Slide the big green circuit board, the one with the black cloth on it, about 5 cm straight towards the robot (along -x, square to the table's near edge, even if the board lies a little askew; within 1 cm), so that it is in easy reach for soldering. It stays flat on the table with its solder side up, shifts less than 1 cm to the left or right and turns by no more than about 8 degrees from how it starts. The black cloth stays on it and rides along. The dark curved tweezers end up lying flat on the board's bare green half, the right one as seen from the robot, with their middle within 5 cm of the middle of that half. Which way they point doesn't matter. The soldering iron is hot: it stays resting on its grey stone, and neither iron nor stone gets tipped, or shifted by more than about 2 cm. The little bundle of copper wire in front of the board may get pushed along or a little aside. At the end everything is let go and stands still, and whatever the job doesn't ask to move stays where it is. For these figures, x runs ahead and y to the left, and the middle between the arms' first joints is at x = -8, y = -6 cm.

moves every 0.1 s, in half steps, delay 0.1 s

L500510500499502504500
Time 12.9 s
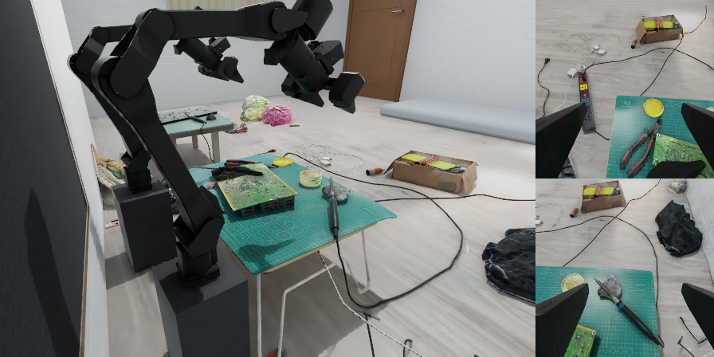C524 R538531416563563544557500418087 L470526511565560548560499420087

L498538501500506516500
L490580503499512534500
L482614501499522548500
L471636493495530557500
L458648484492536562500
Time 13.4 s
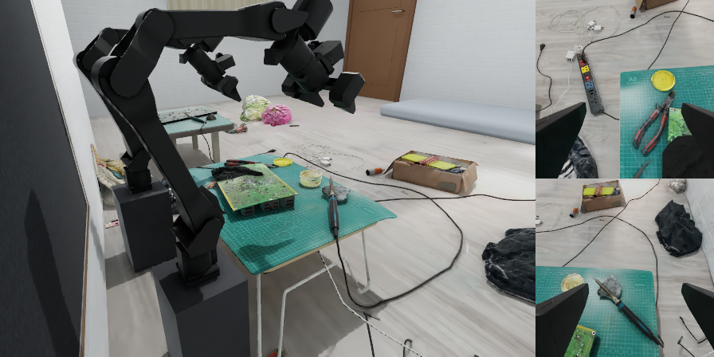C524 R538531415563563544557500418087 L467543511552575540550512414087

L444650476488540563500
L433642467483544561500
L429626459478544556500
L430604457476542548500
L437582459478538539500
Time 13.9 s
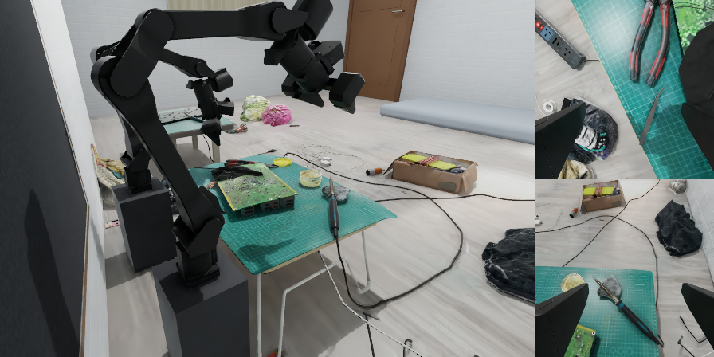C524 R538531415563564544557500418087 L451580503513598512503511401087

L449558466481530528500
L469532479488518516500
L487512491495506505500
hold
hold
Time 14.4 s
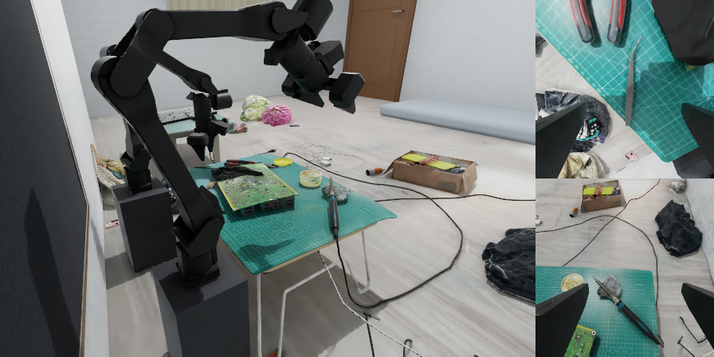C524 R538531415563564544557500418087 L444588498500600501488501401087

hold
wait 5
L498508501500502500460
L496516501500502500460
L496522501500502500460
L494520502501504502478
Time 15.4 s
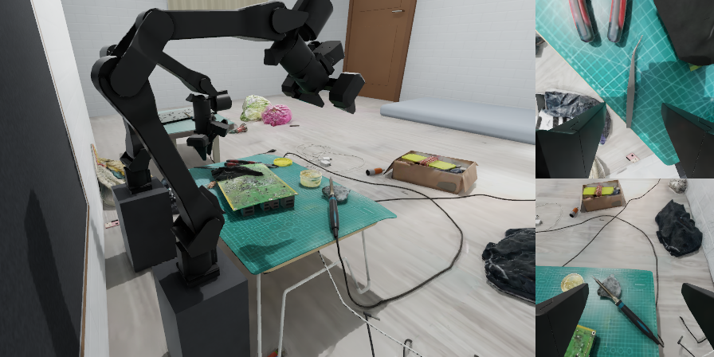C524 R538532415563564544557500418087 L443590498501600502488502401028

L497518503
L496516501
L496514501
L496514501500502500500
L496512501
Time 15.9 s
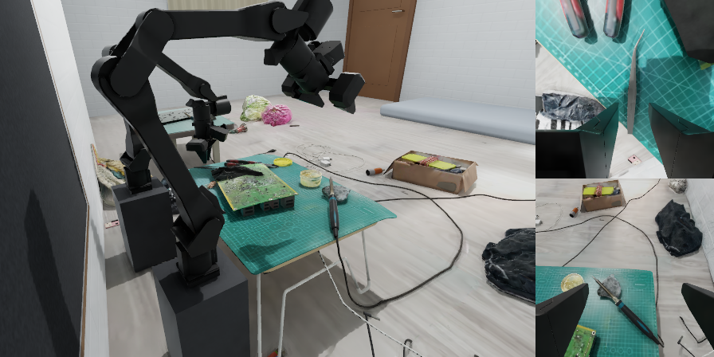C524 R538532415563564544557500418087 L443594498501600502486502401026

L498510501
L498510499
L500510500
L500510500
L498510499
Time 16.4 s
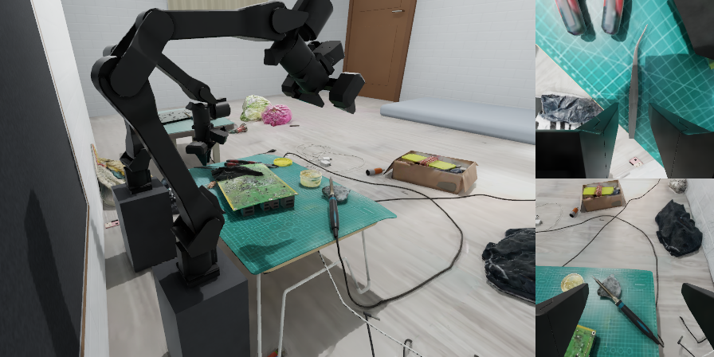C524 R538532415563564544557500418087 L442596499501600502486502401026

L498510499
L500510500
L498512501
L498512501
L500512500
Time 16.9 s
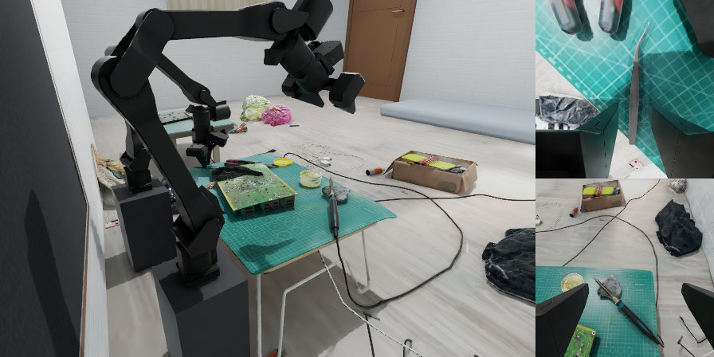C524 R538532415563564544557500418087 L442598499501600502486502401026

L498508501
L498504499
hold
hold
hold
L500502500498502501474
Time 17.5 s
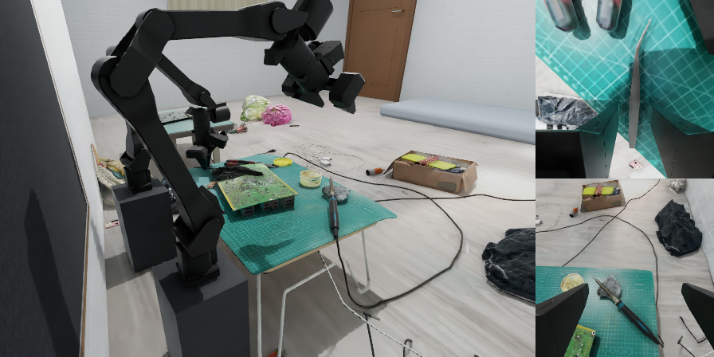C524 R538532415563564544557500418087 L442599499501600502486502401026

L500502500498502501474
L500500500500500500488
L502498499500500500495
L500500500500500500495
L500500500500500500495
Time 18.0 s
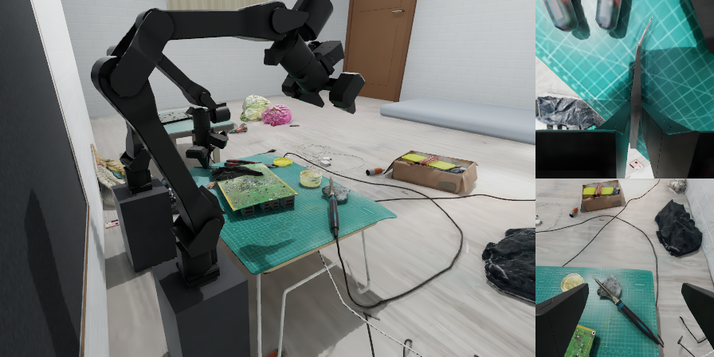C524 R538532415563564544557500418087 L442599499500600502485502401006

L499490498
L500476500
L500470500
L500470500
L500468500
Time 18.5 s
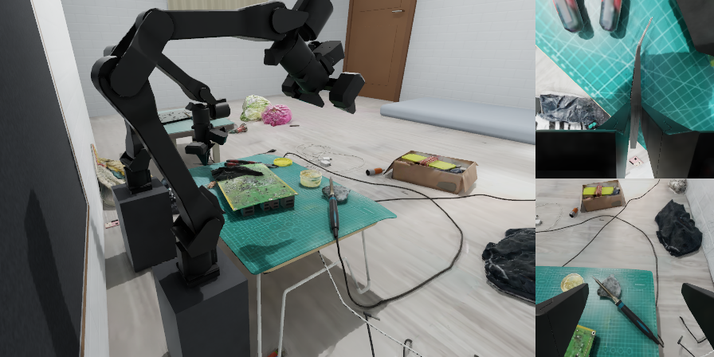C524 R538531415563564544557500418087 L442595499500600502485502401006

L500482500
L500482500
L498476501
L498470501
L498470501
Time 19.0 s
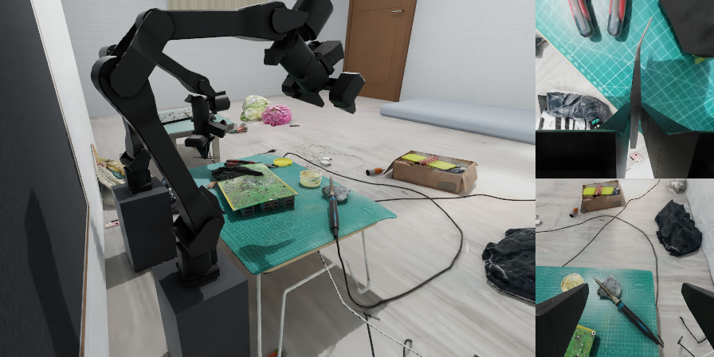C524 R538531415563564544557500418087 L442589499500600501485501401006

L502468499
L500482500
L498494501
L498500501
hold
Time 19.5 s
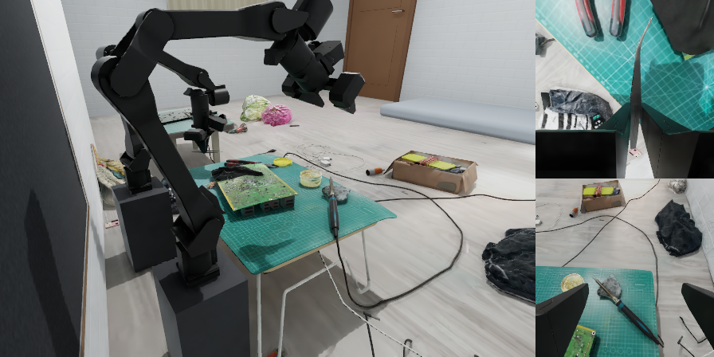C524 R538531415563564544557500418087 L442585499500600502485502401006

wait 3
L508500498
L525498491
L551496480
L573494465499498496495
L592494450
L604494432498498494495
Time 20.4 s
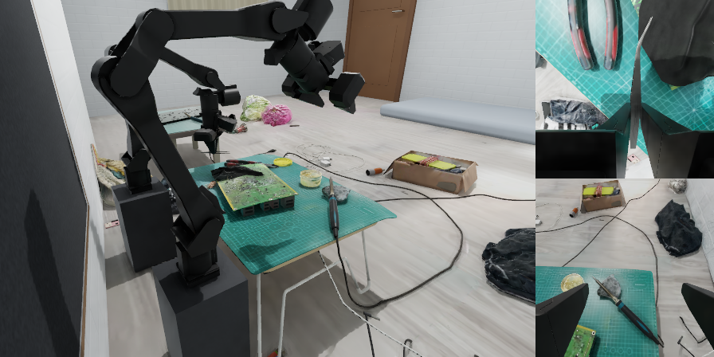C524 R538531415563564544557500418087 L456584493502600501485502401006

L609498412498498494495
L605500392496496495495
L599502376496496495495
L585502365495498497495
L568504363495498497495
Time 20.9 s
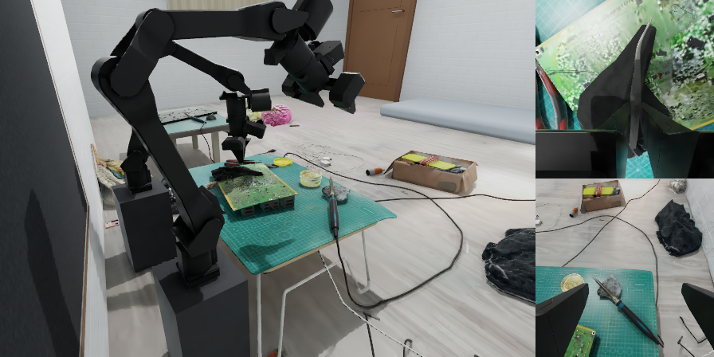C524 R538531415563564544557500418087 L479584468506600500487501401006

L552506370495498497495
L532508383496498499495
L521506411
L510504447498498499495
L504502478
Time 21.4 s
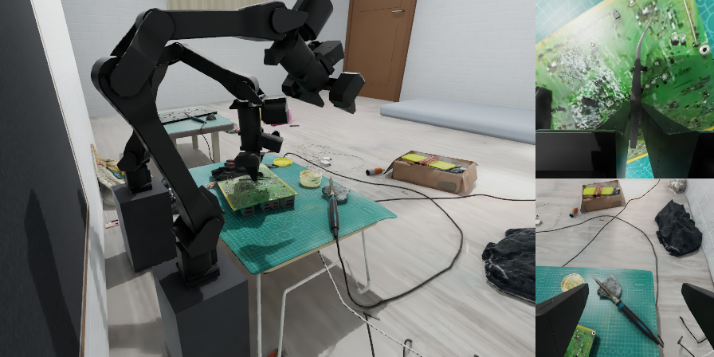C524 R538531415563564544557500418087 L490585440508600497488497401006

L501500496
hold
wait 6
L498506501
L496508501
L494510500500502500495
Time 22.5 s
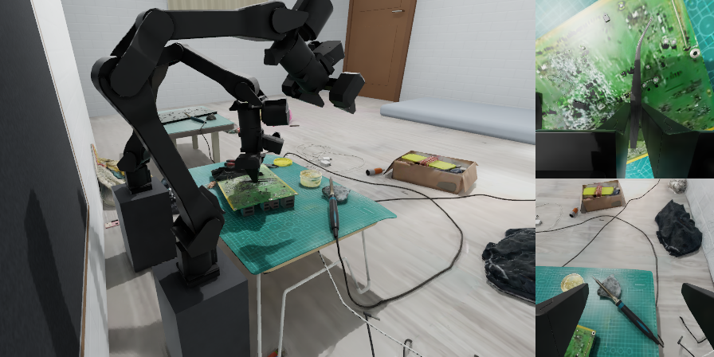C524 R538531415563564544557500418087 L489587439508600496488497401006

L494508500
L496508499500504500495
L496508499
L496508499
L494508500500502500495
